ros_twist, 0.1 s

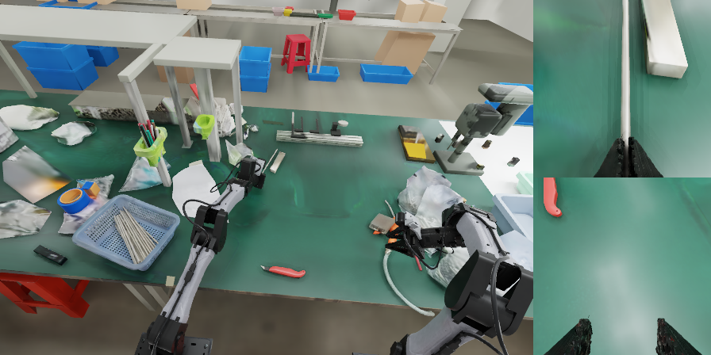R 322 -324 175, 23 71 -66, 95 -31 -1, 40. L 711 131 30, 79 -28 -54, -33 -94 0, 6. Camera -117 62 877, 70 3 -72, 8 -100 3

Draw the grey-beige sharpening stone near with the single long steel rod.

right_twist: {linear: {x: 0.000, y: 0.000, z: 0.000}, angular: {x: 0.00, y: 0.00, z: 0.00}}
right_gripper: {position: 0.040}
left_twist: {linear: {x: -0.017, y: 0.004, z: -0.030}, angular: {x: -0.02, y: 0.10, z: -0.03}}
left_gripper: {position: 0.000}
